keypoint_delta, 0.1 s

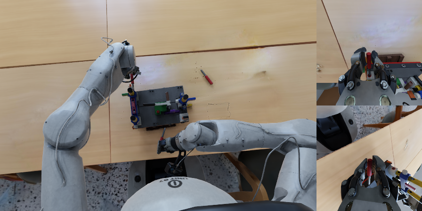R 6 796 -42, -60 76 -25, -80 -53 29, 13. L -139 799 338, -1 99 17, 99 -1 13, 14. Camera 909, 0 98 21, 100 0 0

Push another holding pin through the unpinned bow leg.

R469502497486487494507498480 L500500500486500498513500502
